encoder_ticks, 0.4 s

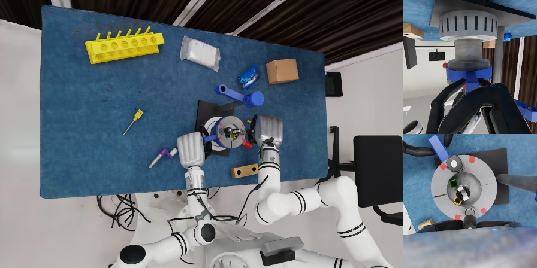R joints 98 -117 63 -77 12 118 262, 408 -24 196, 3 7 -100, 96 -27 1, 18, tips -9 99 114, -28 115 144, -26 72 85, -38 80 64, -56 81 57. L joints -19 -111 -24 -109 48 74 32, 385 92 118, 33 -92 -22, 94 33 1, 17, tips 21 98 106, 48 121 136, 41 79 83, 54 82 67, 68 86 54. Camera 345 507 967, 6 -42 -91, -1 -91 42
3169,719,2770,1173,2182,3391,5025,18,-9,99,114,-28,115,144,-26,72,85,-38,80,64,-56,81,57,1833,783,1780,811,2593,2893,2409,17,21,98,106,48,121,136,41,79,83,54,82,67,68,86,54

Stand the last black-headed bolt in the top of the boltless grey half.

3358,683,2820,1543,2275,3349,5091,0,-9,99,114,-28,114,144,-26,72,85,-38,80,64,-56,81,57,1833,783,1781,811,2593,2893,2409,0,21,98,106,48,121,136,41,79,83,54,82,67,68,86,54
